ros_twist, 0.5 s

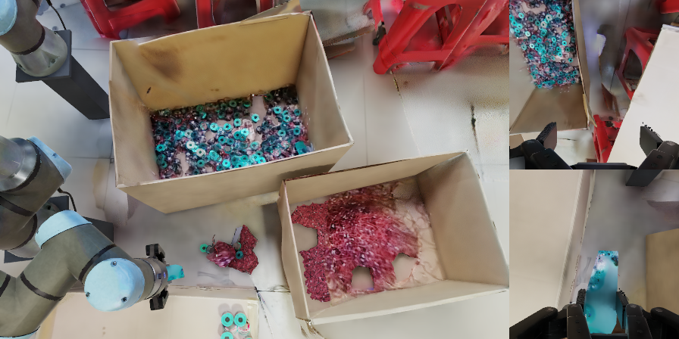R 353 -422 471, 0 0 -100, -4 100 0, 35. L 377 318 825, 49 -2 -87, 3 100 0, 88. Camera 571 -405 1304, 3 25 -97, 99 -12 0

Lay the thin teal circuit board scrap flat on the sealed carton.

right_twist: {linear: {x: 0.026, y: -0.253, z: -0.097}, angular: {x: 0.00, y: 0.00, z: 0.00}}
right_gripper: {position: 0.000}
left_twist: {linear: {x: 0.000, y: 0.000, z: 0.000}, angular: {x: 0.00, y: 0.00, z: 0.00}}
left_gripper: {position: 0.088}
